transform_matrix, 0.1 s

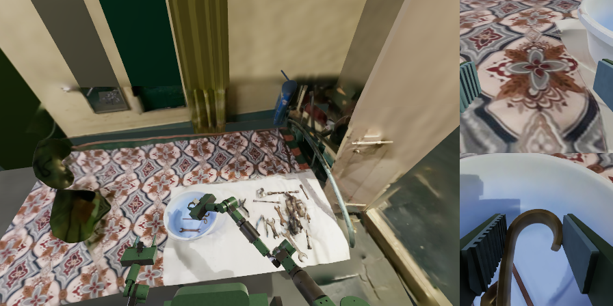R 640 167 119, 46 64 -62, 82 -58 1, 43. L 466 405 98, 93 1 -36, 0 -100 -2, 86. Camera -47 -45 1268, 69 -2 -72, -6 -100 -2
right matrix: 0.352 0.816 0.459 0.640 0.506 -0.579 0.640 0.167 0.787 0.007 -0.617 0.119; gripper: 0.043
left matrix: 0.361 0.002 0.933 0.466 -0.013 -1.000 0.007 0.405 0.932 -0.015 -0.361 0.098; gripper: 0.086

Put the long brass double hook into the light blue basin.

right matrix: 0.413 0.733 0.541 0.652 0.446 -0.680 0.582 0.178 0.794 0.001 -0.608 0.086; gripper: 0.000
left matrix: 0.361 0.001 0.933 0.467 -0.015 -1.000 0.007 0.404 0.933 -0.016 -0.361 0.100
